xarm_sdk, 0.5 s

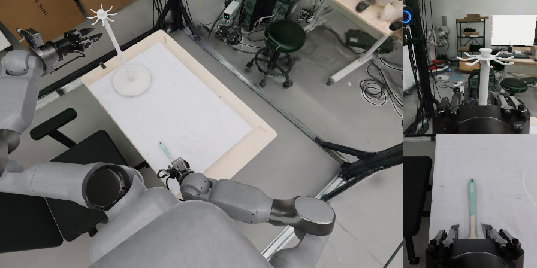R 170 290 35, 5 61 -79, 100 -9 0, 39. L 252 828 360, 94 22 -25, 23 -97 0, 48. Camera 97 13 997, 26 29 -92, 75 -66 0
right.set_servo_cartesian([169.9, 289.9, 34.9, -179.8, -37.7, 84.9])
right.set_gripper_position(382)
left.set_servo_cartesian([252.3, 827.7, 360.2, -179.7, -75.5, 12.8])
left.set_gripper_position(460)

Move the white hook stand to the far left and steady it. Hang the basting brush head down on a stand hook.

right.set_servo_cartesian([170.9, 290.8, 27.4, -179.8, -37.6, 84.2])
right.set_gripper_position(379)
left.set_servo_cartesian([263.2, 819.0, 355.9, -180.2, -75.4, 13.2])
left.set_gripper_position(464)
